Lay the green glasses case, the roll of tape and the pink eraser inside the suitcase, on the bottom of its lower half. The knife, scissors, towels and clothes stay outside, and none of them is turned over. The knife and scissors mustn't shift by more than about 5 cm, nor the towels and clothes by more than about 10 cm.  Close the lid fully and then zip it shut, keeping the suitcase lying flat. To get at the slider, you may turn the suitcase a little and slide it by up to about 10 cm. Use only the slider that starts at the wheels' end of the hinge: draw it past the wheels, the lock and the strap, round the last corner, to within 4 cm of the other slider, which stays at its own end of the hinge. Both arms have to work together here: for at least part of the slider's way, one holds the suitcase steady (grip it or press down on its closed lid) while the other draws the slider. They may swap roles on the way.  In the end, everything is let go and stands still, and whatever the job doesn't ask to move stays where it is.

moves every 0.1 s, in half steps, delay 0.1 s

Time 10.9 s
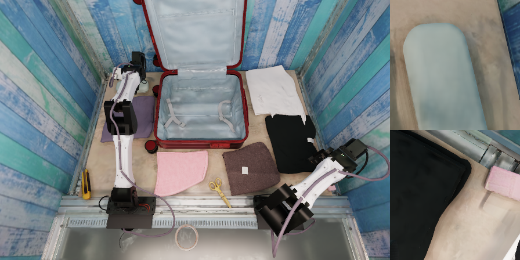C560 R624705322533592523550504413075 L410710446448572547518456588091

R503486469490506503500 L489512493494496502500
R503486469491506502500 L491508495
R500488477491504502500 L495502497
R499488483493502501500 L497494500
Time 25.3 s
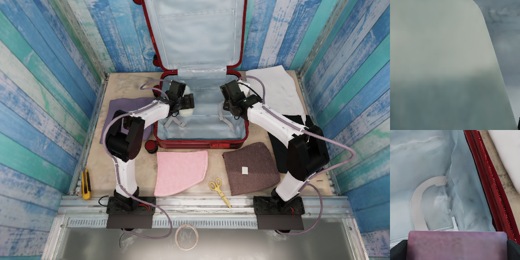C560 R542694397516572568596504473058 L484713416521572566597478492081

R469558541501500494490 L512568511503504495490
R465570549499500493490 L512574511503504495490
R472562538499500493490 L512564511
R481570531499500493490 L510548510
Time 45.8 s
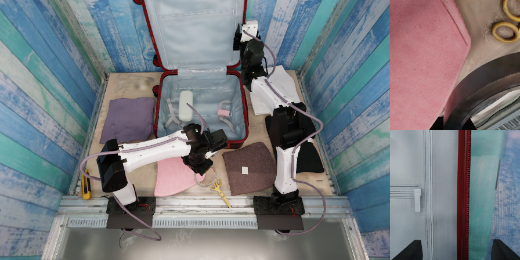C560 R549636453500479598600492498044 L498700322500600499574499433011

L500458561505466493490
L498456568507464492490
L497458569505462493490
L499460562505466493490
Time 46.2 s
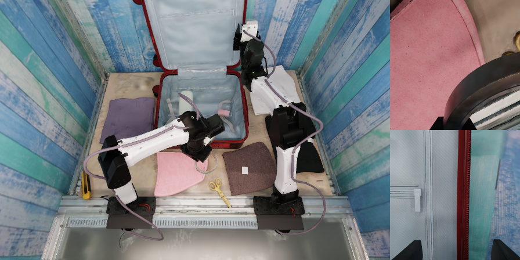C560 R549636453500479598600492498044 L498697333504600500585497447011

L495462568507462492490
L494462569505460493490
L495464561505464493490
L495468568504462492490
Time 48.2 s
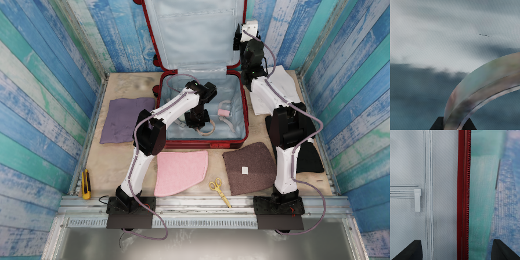C560 R549636453500479598600492498044 L499716374499600493598503521011

L519546505503492495490
L523526510505494493490
L523522510505496493490
L522518508505496493490
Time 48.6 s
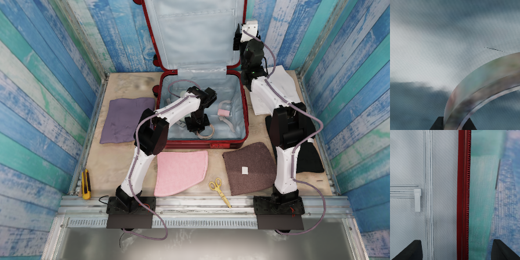C560 R549636453500479598600492498044 L499723374498600492597504524011

L518520503503496495490
L518520503502496496490
L519518505503496495490
L519518505503496495490
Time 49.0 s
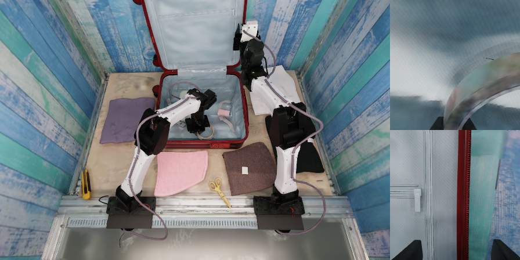C560 R549636453500479598600492498044 L499727374499600492597503524011

L517518502502496496490
L518512503502496496490
L517508502502496496490
L514508502
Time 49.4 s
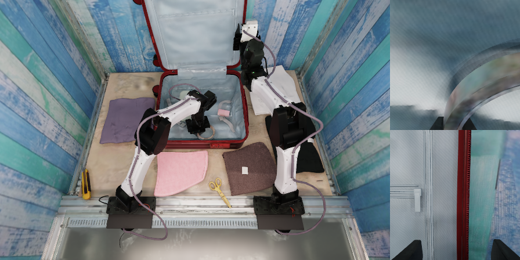C560 R549636453500479598600492498044 L499729375500600493597502524011

L513508500
L513506500
L513506500
L510506500
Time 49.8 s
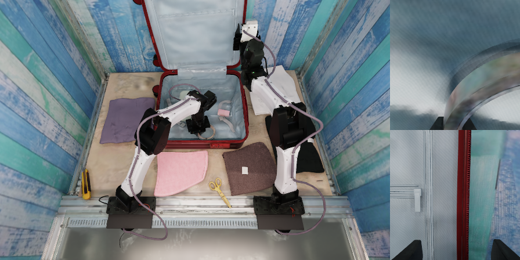C560 R549636453500479598600492498044 L500729375501600493597501524011

L510506500
L507504499
L506504498
L506504498
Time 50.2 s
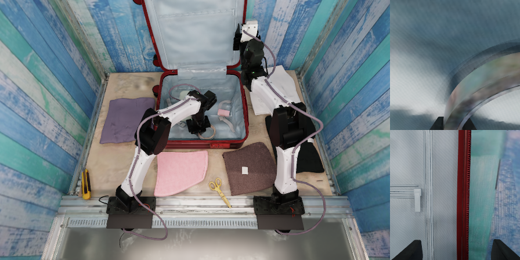C560 R549636453500479598600492498044 L500729375501600493597500526011

L506504498500502500522
L506504498500502500522
L507504499500502500517
L510504500
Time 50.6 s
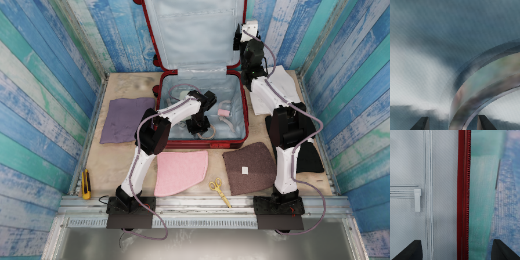C560 R549636453500479598600492498044 L500729374500600493596502526031

L511504501
L511504501
L511466501
L511428501
L494406531516504495500
L469392553527504496500
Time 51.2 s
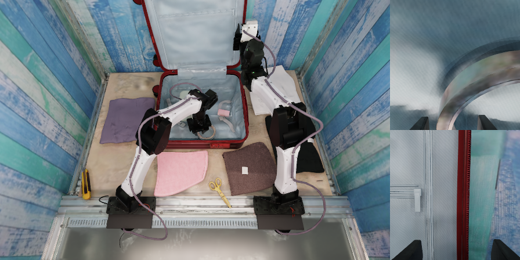C560 R549636453500479598600492498044 L502726376502600495597500526031

L442392572537504498500
L430372595552506497500
L443380582546506496500
L447378584552508497500
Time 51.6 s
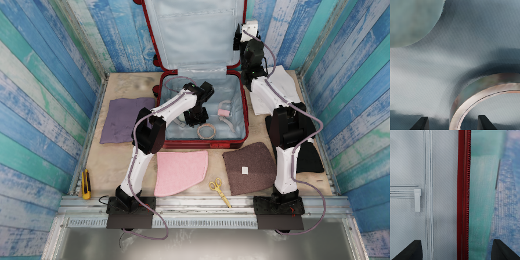C560 R549636453500479598600492498044 L497719385503600506597496525031

L448382588554510500500
L438376599560508501500
L449388580551506500500
L444378584554506500500
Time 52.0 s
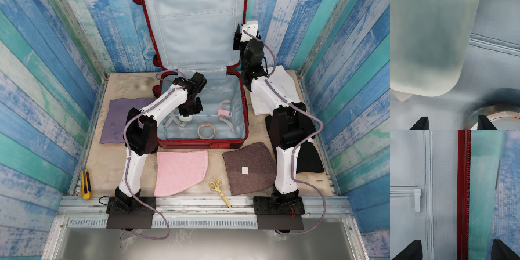C560 R549636453500479598600492498044 L491710395503597523597492522031

L445372588558506502500
L438360596565506501500
L446374577555504502505
L447366578558504502505
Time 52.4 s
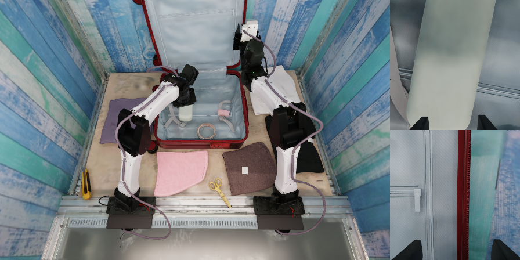C560 R549636453500479598600492498044 L484702406504591541598488518032

L448358583561504502500
L457374565551504503500
L448360573557502503500
L443348576562502504500
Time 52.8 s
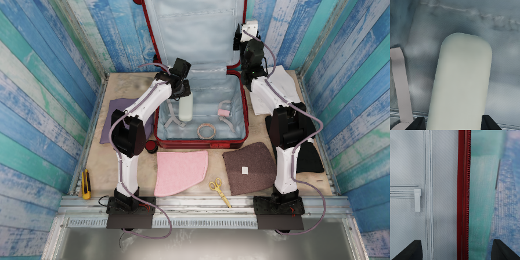C560 R549636453500479598600492498044 L479694415504583555598486514035

L455360562555500502500
L449348564561500502500
L462366546551500503500
L454354555557500503500
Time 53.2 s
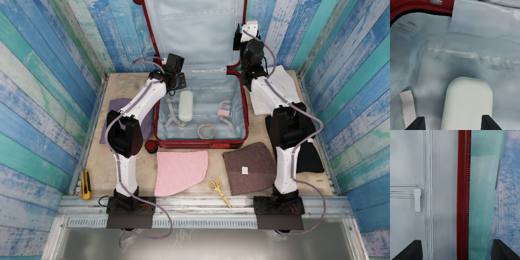C560 R549636453500479598600492498044 L475687424504574568598486510036

L460364543548498502505
L450348553558498502505
L458360537550498501500
L451342547558498502500
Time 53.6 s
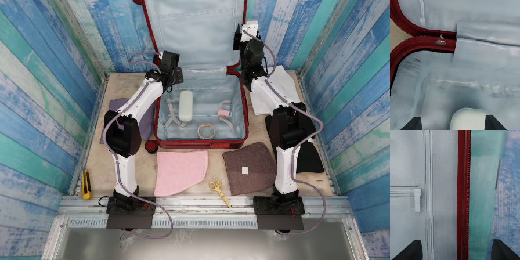C560 R549636453500479598600492498044 L472682431504565576599486507040

L458354534550498501500
L451338542558498502500
L459354528551498503500
L453340538559498504500
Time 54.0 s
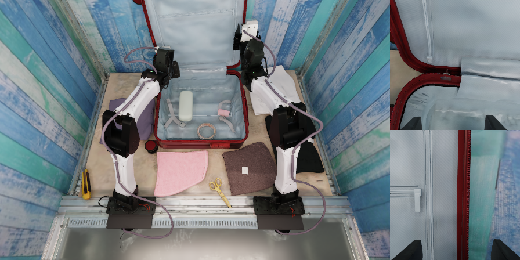C560 R549636453500479598600492498044 L468675437504554584599486504040

L460354524550498501500
L454338532560498501500
L459354520551498500500
L456342528558498502500
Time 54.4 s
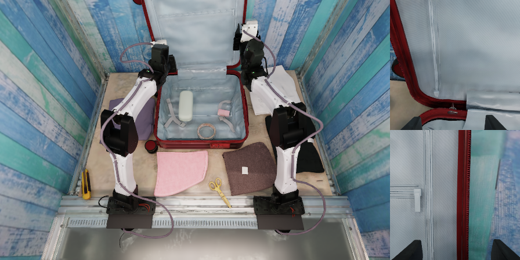C560 R549636453500479598600492498044 L465668443503542591599487503040

L464358516550500501500
L459346523558500502500
L451340529564500503500
L458358521557500503500
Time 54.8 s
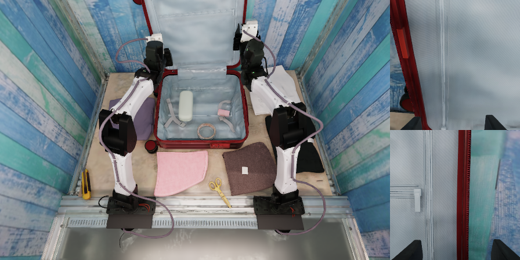C560 R549636453500479598600492498044 L461659447502528596599487501040

L455362521558500505500
L454366522562500507500
L448366524566502509500
L439366523570500510500
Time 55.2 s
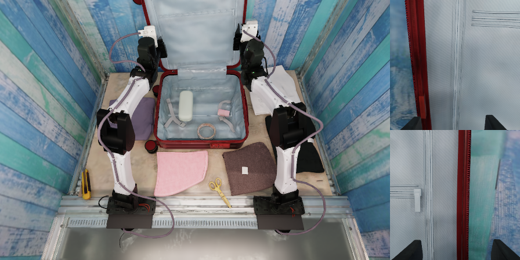C560 R549636453500479598600492498044 L455648452502508600599488499040

L453382509557500508500
L475392494546500506500
L491398482535502505500
L492406481529502505500
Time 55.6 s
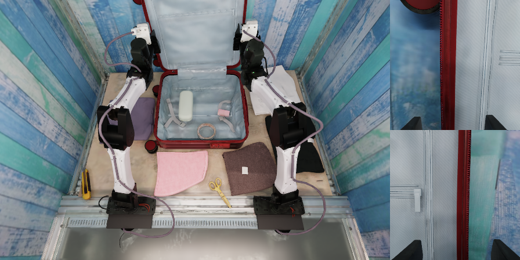C560 R549636453500479598600492498044 L449643457501492600600490498040

L491416482525500503500
L492420481524500504500
L493426482521500504500
L492434483517500502500
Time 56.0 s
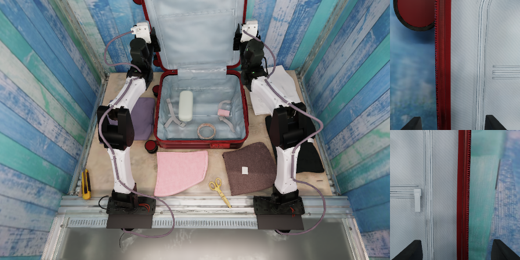C560 R549636453500479598600492498044 L450640457503487599600492496040

L490444485513500500500
L492460486509498498500
L491472489
L494478489
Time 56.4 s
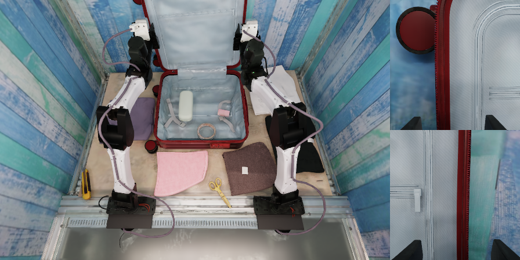C560 R549636453500479598600492498044 L449635456503482598600493496040

L495482491
L496490495
hold
L497506503
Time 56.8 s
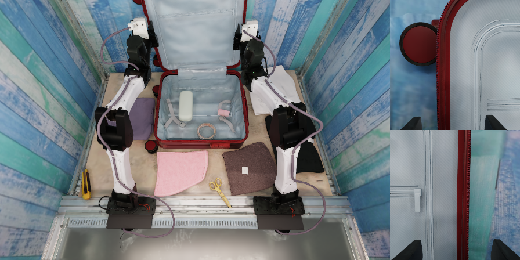C560 R549636453500479598600492498044 L449631455503480598600493496040

L498510504
L500510503
L500510503
L500510503
L500510503
L500508503
L500508503
L500508503
L500508503
R503500526500502503493 L494514528
R505500545500502503493 L488518548496500501500
R506500549 L489524553
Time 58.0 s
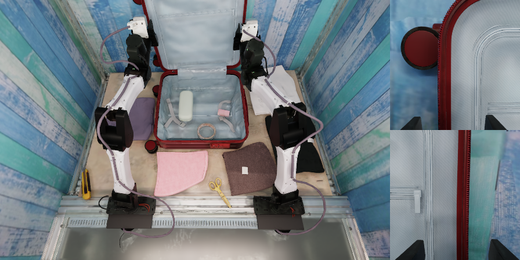C560 R549634453501477597600492498039 L448628455502478597600492496040

R508526558494502502500 L493558565487502503500
R510550561487502500500 L501584568480502503500
R509554562487502500500 L505582567481504502500
R507554553487500500500 L507576556481504502500
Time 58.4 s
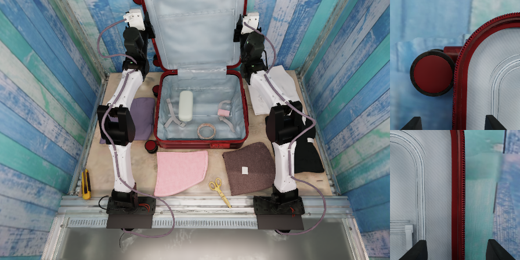C560 R550629459502473596600493496038 L445625461500475597600492498040

R504548546487500500500 L506568549484506503500
R503542542490498500500 L508562545486506501500
R501540540490498500500 L509562544488506502500
R501544540490498500500 L512566544488506502500
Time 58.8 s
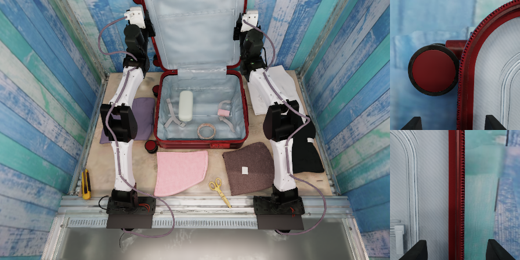C560 R550630463503474597600493495038 L445626465499477597600492499040

R500548541490498500500 L514570546486506501500
R500550538490498500500 L512568544486506501500
R501550533490498500500 L512566537486506501500
R501548527490498500500 L511566530486506501500
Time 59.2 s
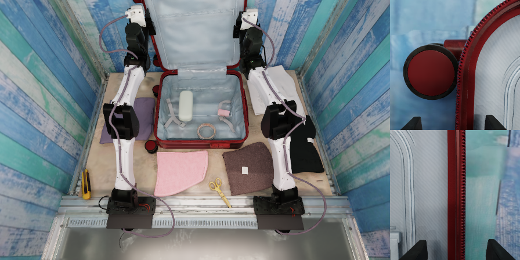C560 R550631465503474597600493495038 L445627468499477597600492499040

R502542524490498500500 L510564528486506501500
R502540524491498502500 L510562528488506502500
R502540524491498502500 L510560525488506502500
R502540522490498500500 L509558524490506500500
